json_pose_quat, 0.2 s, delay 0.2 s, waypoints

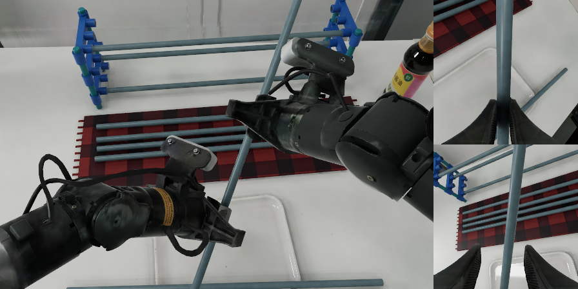R 315 -67 299, 63 31 -71, -3 -90 -42, 42. L 228 -4 190, 29 -58 -76, -57 -74 34, 12. Camera 11 12 717, 54 -3 -84, -3 -100 1
{"right": {"position": [0.315, -0.067, 0.299], "rotation": [0.201, -0.922, 0.086, -0.321], "gripper": 0.042}, "left": {"position": [0.228, -0.004, 0.190], "rotation": [0.253, 0.904, -0.252, 0.233], "gripper": 0.012}}

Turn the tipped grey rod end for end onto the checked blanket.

{"right": {"position": [0.314, -0.068, 0.301], "rotation": [0.200, -0.918, 0.103, -0.325]}, "left": {"position": [0.226, -0.003, 0.191], "rotation": [0.266, 0.907, -0.230, 0.234], "gripper": 0.000}}
